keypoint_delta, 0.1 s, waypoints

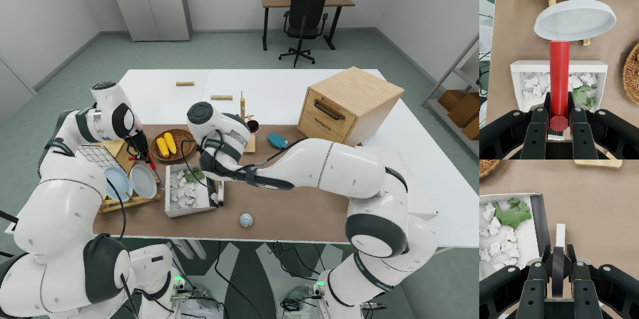R -113 640 551, -3 92 39, 100 1 5, 20. L -404 658 541, 0 100 0, -21 0 98, 20. Camera 965, -1 78 63, 100 2 0

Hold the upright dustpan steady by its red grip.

R435501499511500499472499501 L500500499504500483495500521
